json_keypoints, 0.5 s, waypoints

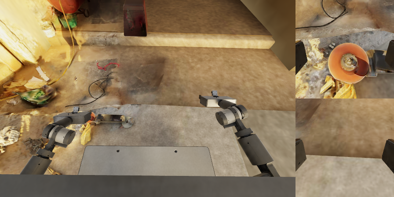R 614 -387 223, 72 0 -70, 0 -100 0, 86. L 525 416 165, 67 5 -74, 6 -100 -2, 86. Base. Camera 150 -2 895, 56 0 -83, 1 -100 0
{"right": {"points": [527.6, -386.9, 306.8, 614.0, -334.4, 223.2, 613.7, -440.3, 223.5]}, "left": {"points": [444.5, 409.3, 254.1, 527.5, 362.9, 163.7, 521.6, 468.7, 166.2]}, "base": [0.0, 0.0, 0.000]}

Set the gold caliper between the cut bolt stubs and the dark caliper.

{"right": {"points": [527.6, -386.8, 307.2, 613.9, -334.3, 223.4, 613.6, -440.3, 223.8]}, "left": {"points": [352.5, 415.2, 180.1, 397.4, 370.0, 65.4, 377.3, 474.1, 65.6]}, "base": [-0.1, 0.0, 0.000]}
